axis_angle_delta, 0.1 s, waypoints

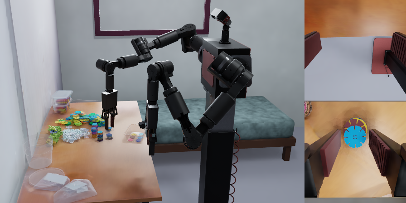R 572 -71 33, 5 -4 -100, -68 -73 0, 38. L 383 458 146, 4 -1 -100, 0 -100 1, 86. Camera 514 1776 855, -10 -93 -34, -99 11 0

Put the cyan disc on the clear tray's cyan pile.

right position: 0.0 -0.1 0.6; rotation: -0.42 0.38 0.82 0.2; gripper: 3.8
left position: 0.0 0.0 0.0; rotation: 0.12 0.88 0.47 0.1
